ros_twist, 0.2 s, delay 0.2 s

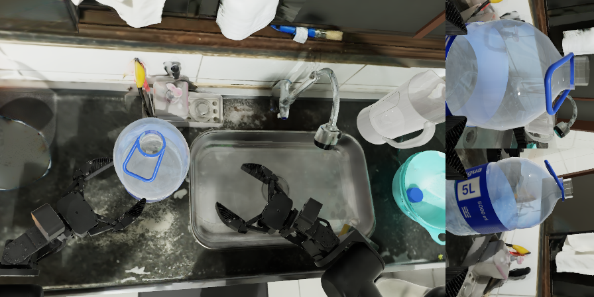R 402 54 158, 58 79 -18, 79 -60 -11, 105. L 415 260 155, 60 -78 -21, -79 -61 -1, 101. Camera 297 203 865, 25 -20 -95, -5 -98 19

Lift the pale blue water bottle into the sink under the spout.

right_twist: {linear: {x: 0.004, y: 0.067, z: -0.001}, angular: {x: -0.02, y: -0.06, z: 0.04}}
right_gripper: {position: 0.105}
left_twist: {linear: {x: 0.000, y: 0.000, z: 0.000}, angular: {x: 0.00, y: 0.00, z: 0.00}}
left_gripper: {position: 0.099}
